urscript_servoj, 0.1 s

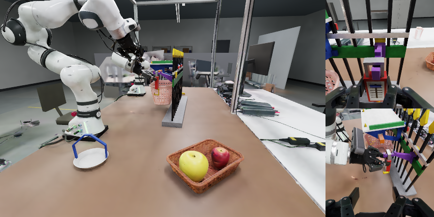R joints 0 -64 -11 -158 35 99 -86, 268 -410 440, 16 69 -71, 97 -22 0, 70. L joints -97 49 25 -68 52 119 -102, 350 -230 313, 90 -4 -44, -4 -100 0, 45. Camera 556 -1301 454, -14 94 -32, 99 14 0
servoj([-0.0060, -1.1198, -0.1953, -2.7578, 0.6103, 1.7355, -1.4993]) # right
rq_move(53) # right
servoj([-1.6877, 0.8567, 0.4312, -1.1794, 0.9163, 2.0747, -1.7864]) # left
rq_move(125) # left

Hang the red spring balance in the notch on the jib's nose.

servoj([-1.6762, 0.8881, 0.4277, -1.1386, 0.9110, 2.0696, -1.7661]) # left
rq_move(240) # left
